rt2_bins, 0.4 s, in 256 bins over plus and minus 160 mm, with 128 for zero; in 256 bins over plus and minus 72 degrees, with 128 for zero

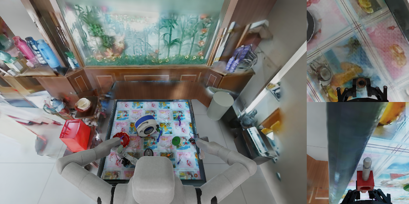R 491 -342 15, 49 12 -87, -25 97 0, 16. L 279 220 13, -12 -23 -96, -89 46 0, 20. Camera -72 14 1237, 64 0 -77, 2 -100 1

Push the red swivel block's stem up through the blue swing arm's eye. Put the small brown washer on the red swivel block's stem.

0 127 134 152 131 132 124 255 128 128 128 128 128 128 255
